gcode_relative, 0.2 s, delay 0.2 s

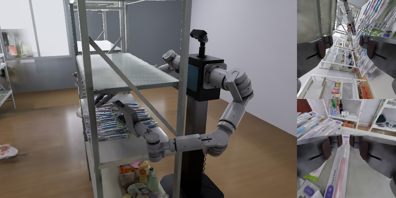R 712 -472 28, 79 23 -56, 27 -96 -1, 35. L 630 57 182, 16 -99 -4, -23 0 -97, 102. Camera 892 1350 733, -32 -88 -34, -94 34 0

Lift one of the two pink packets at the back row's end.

T1 G91 G1 X0.0 Y-0.4 Z-2.5 A0.0 B0.0 C0.0 S33.7
